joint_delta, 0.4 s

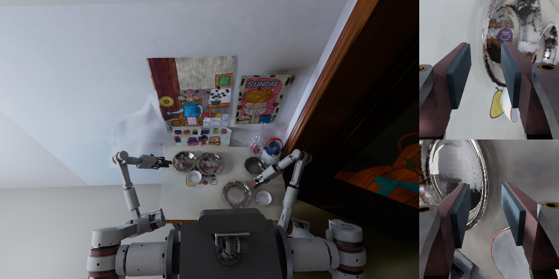R joints 122 -95 -71 -88 23 133 -17, 395 -203 60, -17 55 -82, 26 -78 -58, 27. L joints -109 -95 74 -100 -40 107 -20, 549 289 57, 24 -70 -68, 21 -64 74, 26. Camera -84 49 1287, 55 -1 -84, -3 -100 -1

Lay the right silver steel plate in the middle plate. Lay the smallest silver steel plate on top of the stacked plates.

R485491491510495474497498 L514498526511502466496497
